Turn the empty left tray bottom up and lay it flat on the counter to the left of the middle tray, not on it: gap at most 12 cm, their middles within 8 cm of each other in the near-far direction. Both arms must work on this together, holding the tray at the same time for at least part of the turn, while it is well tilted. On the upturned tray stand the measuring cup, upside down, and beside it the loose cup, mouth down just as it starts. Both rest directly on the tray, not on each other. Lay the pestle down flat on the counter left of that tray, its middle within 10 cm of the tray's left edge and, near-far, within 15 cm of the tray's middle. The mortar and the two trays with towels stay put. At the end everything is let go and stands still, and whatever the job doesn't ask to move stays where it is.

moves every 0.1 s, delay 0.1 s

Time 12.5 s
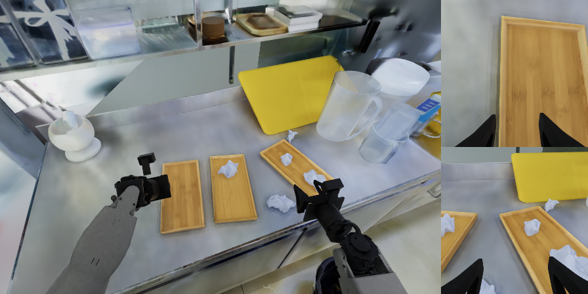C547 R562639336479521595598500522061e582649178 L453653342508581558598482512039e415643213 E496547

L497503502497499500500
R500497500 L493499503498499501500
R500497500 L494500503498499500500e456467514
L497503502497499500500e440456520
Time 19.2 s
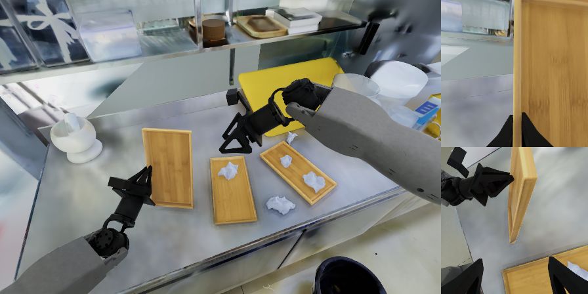C547 R499605347421562495514526595061e627596288 L446630348525484596596495474008e372608211 E496547

R466454530495492493500e470395556 L500492501
R469458528496494494500e472402548 L501493500
R472462526498495494500e475409541 L501496500
R476466523499497495500e478417534 L501497500
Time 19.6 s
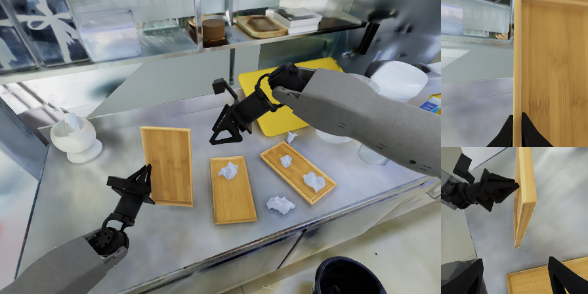C547 R493601350424563487509530595061e623583297 L446628348525483595596495474008e372608211 E496547

R478469521500498496500e480426528 L500497500
R481473518500499497500e482435522 L500497500
R484476516e485445517 L500498500
R489480512e489461511 L500498500
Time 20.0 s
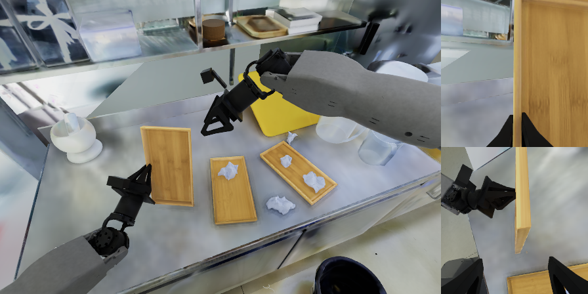C547 R488596353426565483507533594061e619569303 L446628348525482595596495474008e372608211 E496547

R494484508e494477506
R497490503
R499497501
hold
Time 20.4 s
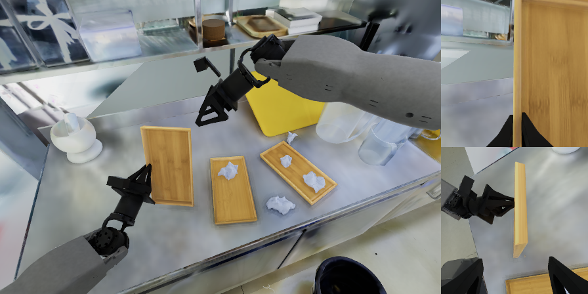C547 R485591355426566484507531595061e617560306 L446628348525482595596495474008e372608211 E496547

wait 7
R500498500
hold
hold
R500498500
hold
hold
hold
R500498499
R500498500
hold
R500498499
R500498500
hold
R497502500
R495506500
R489513499499499500500
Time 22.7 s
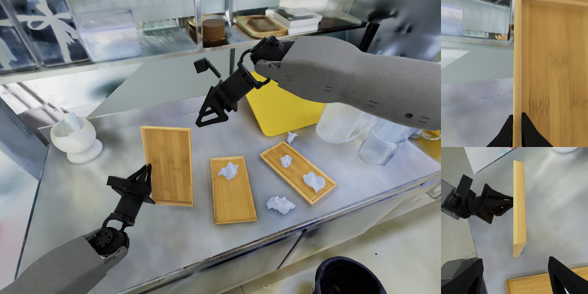C547 R485592356426566484508532595061e616560306 L446628348525482595596495474008e372608211 E496547

R484519498e486495507
R488513498e490491505
R489507497500499499500
R487497501
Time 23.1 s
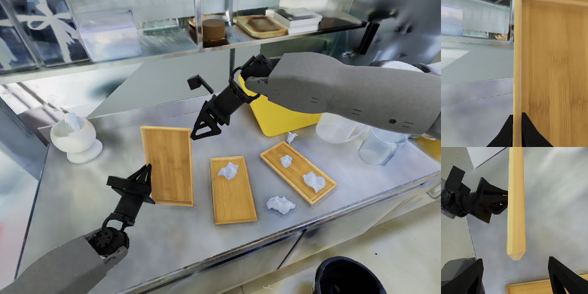C547 R481602354428566481507534594061e613561308 L446628348525482595596495474008e372608211 E496547

R488501502
R491502498
R493503498
R493504499
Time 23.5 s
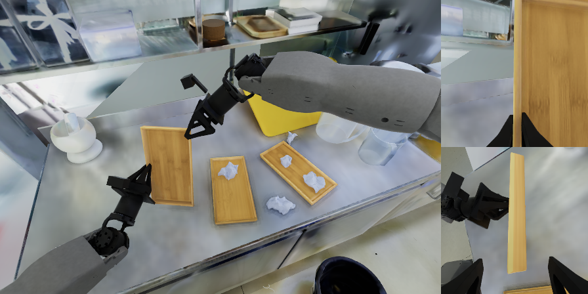C547 R477602354427566482506533594061e610561309 L446628348525482595596495474008e372608211 E496547

R493504499
R492503498
R494502498
R495501499
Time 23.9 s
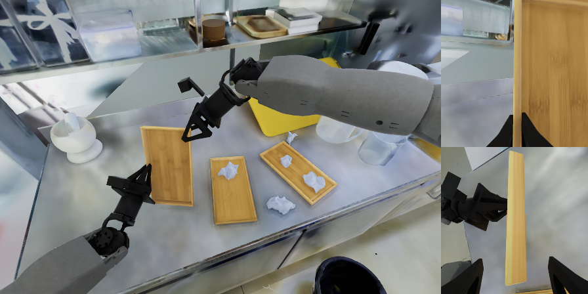C547 R475604354427566482506533594061e609563309 L446628348525482595596495474008e372608211 E496547

R495502500
R496501500
R497500500
R499498500
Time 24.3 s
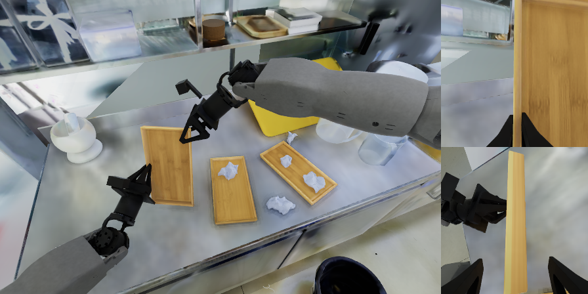C547 R474605354427566482506533594061e608563310 L446628348525482595596495474008e372608211 E496547

R499498500
R499498500
R499498500
R499498500
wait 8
L500498500
hold
R500498500
R500498500
hold
R500498500
hold
hold
hold
hold
R500498500499500500460
R500498500499500500460
R500499500500500500460
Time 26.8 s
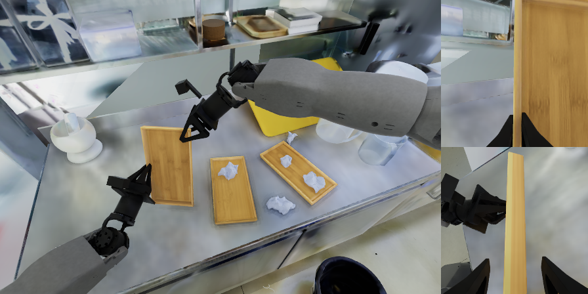C547 R474605354427566482507533594038e607563310 L446628348525482595596495474008e372608211 E496547

R500499499500500500473
R500498499500500500484
R501499500500500500484
R501499500500500500484
